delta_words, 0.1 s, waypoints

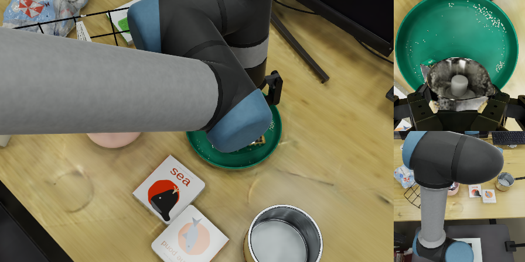R 77 637 348, 6 97 -22, 97 0 25, 66. Camera 704, 0 89 46, 100 0 0

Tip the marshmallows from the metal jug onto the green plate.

R down 9 away 8 tipnear 13 tipright 3 close 15
